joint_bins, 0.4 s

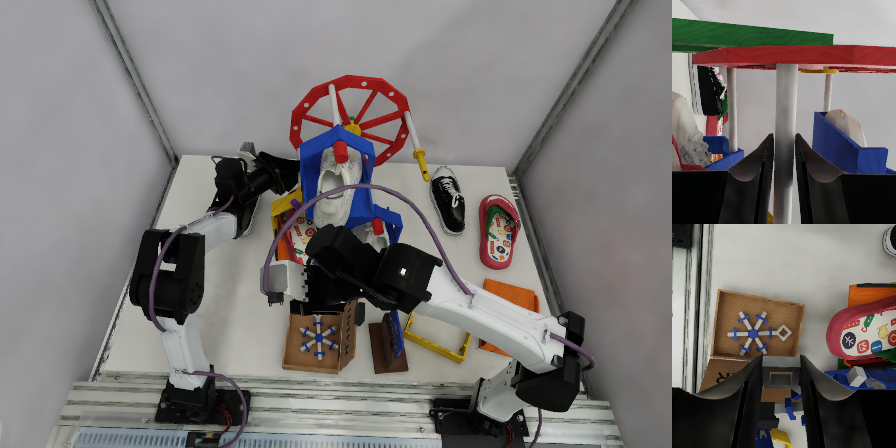R joints 66 93 101 -56 -9 -33, 156 76 273, 12 66 -74, 96 12 26, 28. L joints -7 112 70 41 39 -92, 510 117 249, 71 -71 1, 3 5 100, 14. Camera -127 33 931, 57 0 -82, 3 -100 3

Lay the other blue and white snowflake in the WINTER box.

134 151 131 114 127 111 1 128 128 128 128 128 128 0
